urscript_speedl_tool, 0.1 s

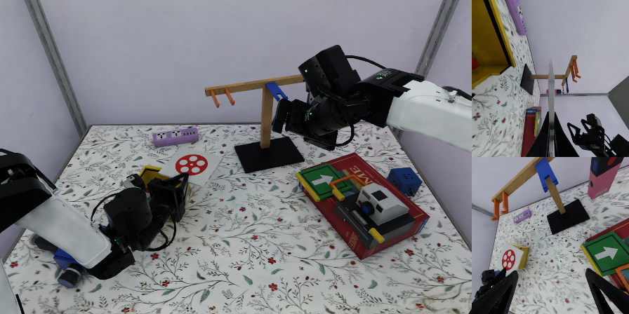R 119 392 539, -32 71 63, 92 40 1, 93. L -129 498 507, 38 1 92, 0 -100 1, 5. Camera 647, -1 65 76, 100 1 0

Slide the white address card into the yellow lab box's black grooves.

speedl(in_tool([0.017, -0.039, 0.018, 0.18, 0.13, -0.32]), a=5) # right
rq_move(0) # right
speedl(in_tool([0.000, 0.000, 0.000, 0.00, 0.00, 0.00]), a=5) # left
rq_move(255) # left
